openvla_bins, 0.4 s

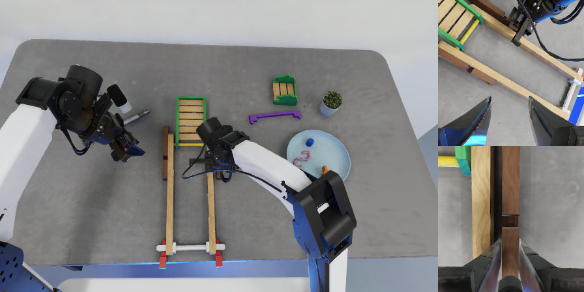R -1 59 900, -9 23 97, 100 0 10, 14. L -186 2 697, 49 35 80, 53 61 -59, 35. Camera 842, 8 -48 -88

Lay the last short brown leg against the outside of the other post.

128 128 128 128 128 128 0 128 128 128 128 128 128 109
